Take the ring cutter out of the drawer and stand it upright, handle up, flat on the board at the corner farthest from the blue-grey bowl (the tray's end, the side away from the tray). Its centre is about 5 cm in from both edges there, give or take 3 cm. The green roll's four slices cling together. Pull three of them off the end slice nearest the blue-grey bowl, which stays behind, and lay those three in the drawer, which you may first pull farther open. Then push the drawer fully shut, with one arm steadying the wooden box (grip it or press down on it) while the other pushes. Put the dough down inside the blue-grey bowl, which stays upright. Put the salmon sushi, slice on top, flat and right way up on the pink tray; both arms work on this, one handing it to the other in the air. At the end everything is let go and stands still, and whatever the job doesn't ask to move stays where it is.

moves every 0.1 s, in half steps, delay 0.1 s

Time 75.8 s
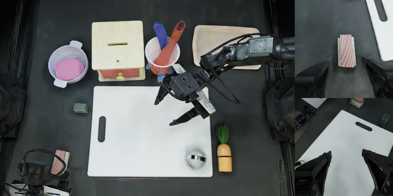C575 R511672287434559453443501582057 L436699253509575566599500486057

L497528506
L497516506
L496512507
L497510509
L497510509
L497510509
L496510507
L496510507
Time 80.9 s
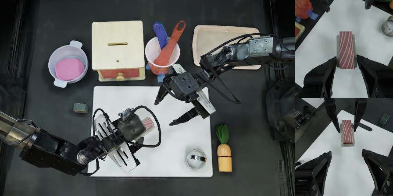C575 R511672287434559453443501582057 L493683277553575539558502418037

L514486497
L514486497
L511486497
L513486496
L513486496
L511486497
L513486496
L514486497
L511486497
L513486496
L513486496
L511486497
L513486496
L514486497
L511486497
L513486496
L513486496
L511486497
L513486496
R493504496 L514486497
R484514493 L514486497
R470526485 L513486496
R459530482 L513486496
R467524485 L513486496
R470520488 L511486497
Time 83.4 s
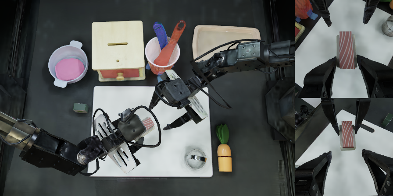C575 R506677284435559453442501582057 L493683277553575539558502418037

R473518490 L513486496
R473518490 L510488496
R477514492 L508490497
R482512493500500503495 L508490497
R483508492500500503495 L508490497
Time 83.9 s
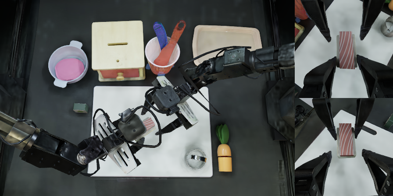C575 R501681282435559453443501582056 L494683276553575539558501418037

R483508495 L508490500
R484506493 L508490497
R486506495 L507492499
R487504493 L506492500
R491502497 L504494499
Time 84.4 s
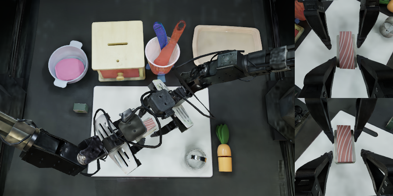C575 R499684281434559453443501582052 L494682276554575538557501418037

R494498500 L503494500
R496498501500500500460 L503494500
R496496501500500500460 L503494500
R497496503501500501462 L506494497
R496496504500502500464 L504494499
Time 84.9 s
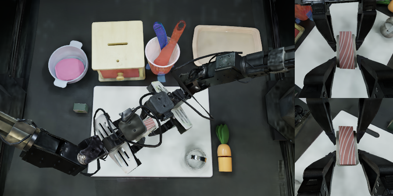C575 R498684280435559453442501582037 L494682277554575539558501418037

R496496504501502501464 L506494497
R496496504501502501464 L506494497
R497496503 L504494499
R496496504 L504494499
R496496504 L504496499
R497496503 L504494499
R496496504 L504492499
R497496503 L506494497
R497496503 L506494497
R496494504 L506494497
R496494504 L506494497
R496496504 L506492500
R497496503 L506494497
R496496504 L506494497
R496496504 L504494499
R496496504 L504494499
R496496504 L506494497
R496496504 L504496499
R496496504 L506494497
R496496504 L504494499500502500517
R496496504 L504494499500502500517
R497496503 L504494499499500499515
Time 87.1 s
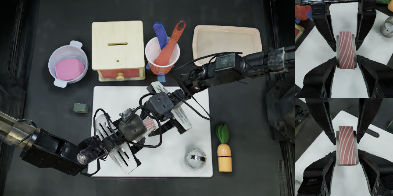C575 R498684280434559453443501582037 L494682276554575538557501418044

hold
hold
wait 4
L494490497
L489482492
R521500510 L476462482
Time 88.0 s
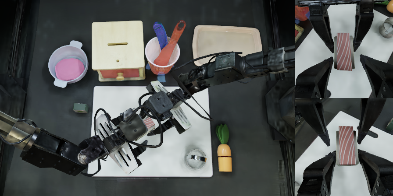C575 R498684280434559454443500582036 L494682276553575538558501418053

R540498519 L464448471
R561498532 L463446466
R574500539 L466454469
R578500540 L469458475
R555500526 L479472482
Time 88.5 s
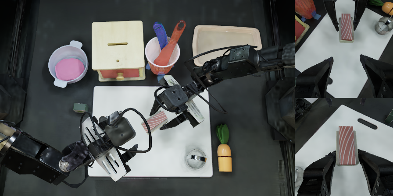C575 R508684285434559454442500582036 L488673272553575539559500419053

R555504523 L486478486
R567506526 L489482486
R578506534 L486482486
R555504526 L490488487
R557506525 L494492492
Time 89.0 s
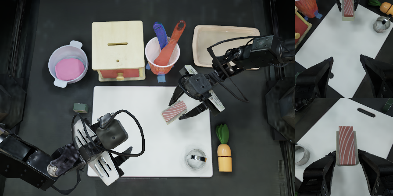C575 R520683292433559454443499582036 L485669270553575539559500419053

R570508523 L499494493
R580508533 L499496493
R557508525 L497496494
R554510525497502497490 L497498494
R563512530497502497490 L497498494
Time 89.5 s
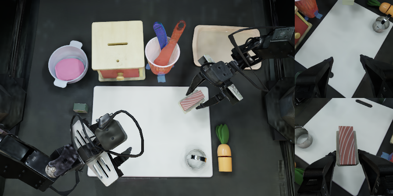C575 R532683299433558454443499582036 L485668270553575539559500419053

R570512543497506497490 L497498494
R567514552496510496490 L497498494
R564516554496512496490 L497498494
R559516554496512496490 L497496494
R552518559494514497490 L497498494
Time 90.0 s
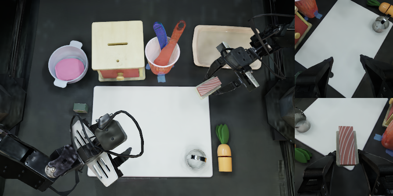C575 R545684310430559459448498585036 L485668270554575539559500419053

R546518562494516497490 L499498496
R545520566494520497490 L499498496
R527516544496514499490 L499498496
R525514546496514499490 L499498496
R527516552494514497490 L499498496
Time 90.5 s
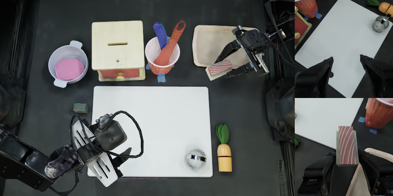C575 R554686324426559467458498591036 L485668270554575539558500419053

R533516572496518499490 L499498496
R526514551494514500490 L499498496
R525514549494512500490
R528516555494514500490
R535518570496518499490
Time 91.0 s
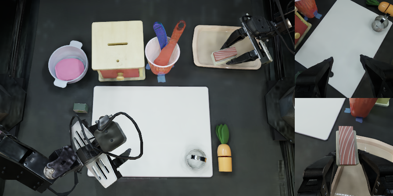C575 R559689336423559474467499595036 L485668269554575538558500418053

R526514548497514500490
R526516548497514500490
R525520549494514500490
R529522556494516500490
R519518535497510500490
